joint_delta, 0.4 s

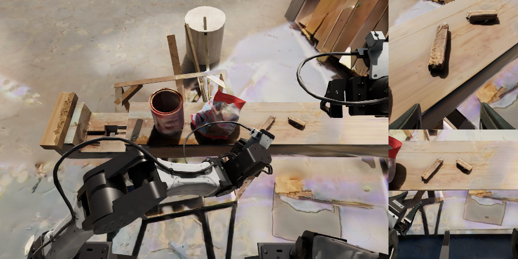R joints -12 77 98 -84 -5 -11, 272 -341 318, 46 -1 -89, 0 -100 1, 98. L joints -66 135 85 16 -26 -16, 306 -217 48, 70 -51 -50, -60 -80 -1, 50. Camera -10 -30 703, 50 1 -87, 0 -100 -1

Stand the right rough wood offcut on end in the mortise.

R500500500500500500501 L532556579529528542498
